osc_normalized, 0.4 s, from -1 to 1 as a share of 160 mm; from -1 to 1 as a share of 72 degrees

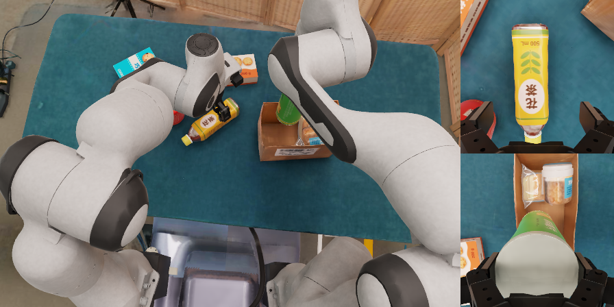R 482 -187 356, 0 -1 -100, -99 -11 0, 69. L 490 37 152, 1 -3 -100, -74 -67 2, 85. Camera 19 -43 1194, 30 2 -95, 8 -100 1

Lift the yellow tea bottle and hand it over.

[-0.001, 0.002, -0.002, 0.000, 0.000, 0.000, 0.30, -0.003, 0.001, 0.001, 0.002, 0.001, 0.000, -1.00]
